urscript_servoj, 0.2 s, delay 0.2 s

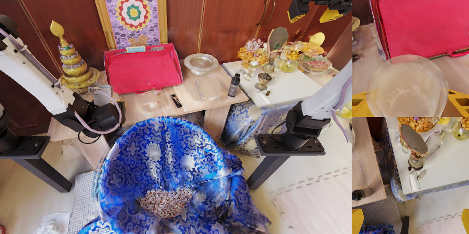R joints -12 78 98 -83 -6 -12, 281 -507 306, 47 1 -88, 2 -100 0, 94. L joints -85 114 41 9 -72 -61, 186 169 32, 96 -6 -27, -6 -100 -2, 54. Camera -315 -68 500, 67 -2 -75, -2 -100 1
servoj([-0.2130, 1.3539, 1.7042, -1.4446, -0.1033, -0.2025]) # right
rq_move(0) # right
servoj([-1.4856, 1.9931, 0.7086, 0.1653, -1.2526, -1.0720]) # left
rq_move(108) # left

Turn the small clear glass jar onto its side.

servoj([-1.5100, 1.8802, 0.7684, -0.0450, -1.2539, -1.1515]) # left
rq_move(123) # left
